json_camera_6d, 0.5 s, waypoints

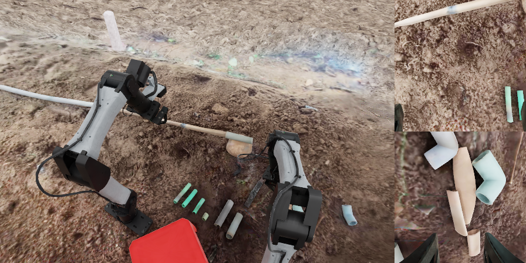R 307 218 818, 27 79 55, 77 17 -62, 40. L -162 -60 834, 23 30 93, 86 39 -34, 98. Camera 1254, 0 -66 -75
{"right": {"position": [0.307, 0.218, 0.818], "rotation": [0.583, -0.593, 0.555, 0.765, 0.172, -0.620], "gripper": 0.040}, "left": {"position": [-0.162, -0.060, 0.834], "rotation": [0.460, -0.871, 0.173, 0.859, 0.387, -0.336], "gripper": 0.098}}

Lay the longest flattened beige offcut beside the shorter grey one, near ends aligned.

{"right": {"position": [0.337, 0.225, 0.826], "rotation": [0.567, -0.599, 0.566, 0.769, 0.137, -0.625], "gripper": 0.041}, "left": {"position": [-0.162, -0.060, 0.833], "rotation": [0.460, -0.871, 0.172, 0.858, 0.386, -0.337], "gripper": 0.098}}
